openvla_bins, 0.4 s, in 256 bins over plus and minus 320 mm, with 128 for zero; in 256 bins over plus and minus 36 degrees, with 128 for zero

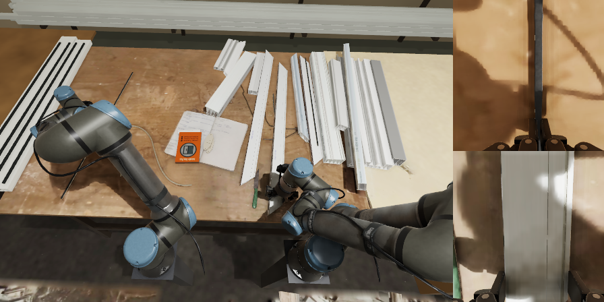R 229 222 1094, -10 53 84, 98 19 0, 62. L -699 -77 1269, -1 54 84, 99 14 -8, 6. Camera 1058, 1 -54 -84

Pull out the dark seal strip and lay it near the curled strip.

128 128 128 128 128 128 61 128 129 129 128 128 128 0
